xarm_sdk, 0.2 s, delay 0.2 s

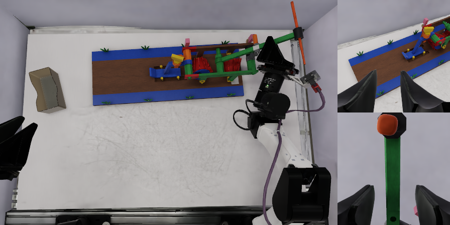R 600 -332 232, 91 -30 29, 3 -64 -77, 47. L 340 264 444, 89 -44 -10, -43 -90 9, 23. Camera 310 -6 841, 13 -1 -99, 0 -100 1
right.set_servo_cartesian([600.4, -331.6, 232.4, -69.4, -35.1, -120.3])
right.set_gripper_position(462)
left.set_servo_cartesian([339.8, 263.8, 444.1, 137.2, -82.6, 17.1])
left.set_gripper_position(227)

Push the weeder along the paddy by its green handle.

right.set_servo_cartesian([601.3, -326.9, 234.9, -69.5, -34.6, -120.2])
right.set_gripper_position(36)
left.set_servo_cartesian([339.7, 263.7, 444.3, 138.1, -82.6, 16.2])
left.set_gripper_position(238)
